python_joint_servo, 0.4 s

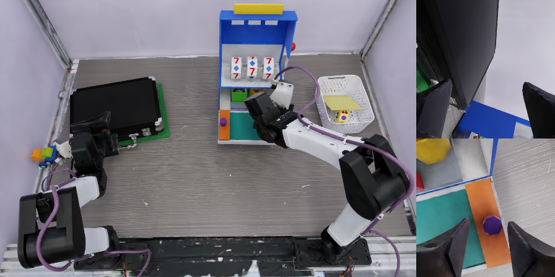R joints 32 95 60 -18 39 39, 375 -170 108, 73 -27 -62, -34 -94 2, 45. L joints 10 76 18 37 -2 -90, 365 333 122, 91 18 -37, 36 7 93, 84. Camera -168 15 970, 49 1 -87, -1 -100 -2
right.servo_j([0.566, 1.657, 1.041, -0.311, 0.688, 0.672])
right.gripper.move(0.045)
left.servo_j([0.167, 1.322, 0.308, 0.640, -0.028, -1.568])
left.gripper.move(0.084)

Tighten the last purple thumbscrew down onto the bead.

right.servo_j([0.355, 1.478, 0.793, 0.060, -0.048, -0.060])
left.gripper.move(0.085)
